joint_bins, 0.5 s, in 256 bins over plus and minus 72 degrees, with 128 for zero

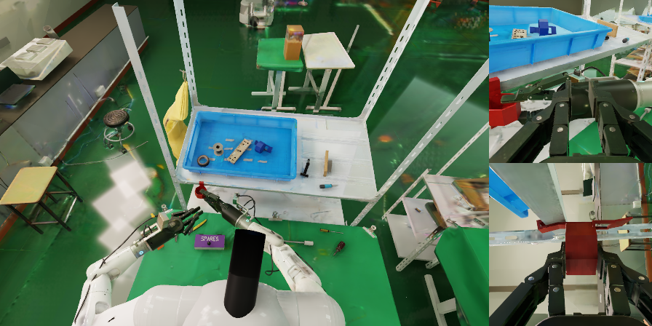R joints 61 -84 -44 59 -40 -24 64, 560 208 233, 59 81 -1, -2 0 -100, 31. L joints -20 36 -10 -70 28 72 13, 418 195 313, 65 -76 2, -76 -65 6, 19. Camera -117 1 1281, 65 1 -76, 4 -100 3

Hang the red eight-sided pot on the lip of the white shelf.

130 128 124 122 143 125 115 0 128 128 128 128 128 128 128 53
